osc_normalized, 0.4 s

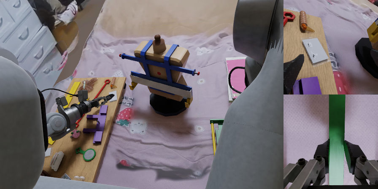R 356 -363 59, -26 -1 -97, -7 100 1, 24. L 610 267 111, 81 -38 -45, -16 -88 46, 95. Camera 1 -193 860, 61 29 -74, 19 -96 -22

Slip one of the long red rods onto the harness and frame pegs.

[-0.002, 0.001, -0.001, 0.000, 0.000, 0.000, 1.00, 0.014, 0.230, -0.025, 0.235, -0.001, -0.062, -0.89]
